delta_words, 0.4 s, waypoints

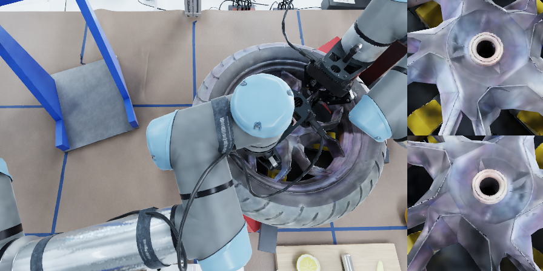R 281 590 304, -14 98 -14, -67 1 74, 14. L 126 588 176, 16 98 11, 58 0 -82, 14. Camera 794, 1 94 33, 100 -1 0

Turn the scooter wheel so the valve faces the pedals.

R left 2 up 1 near 1 tipleft 1 open 15 L right 2 up 4 away 2 tipright 1 open 15
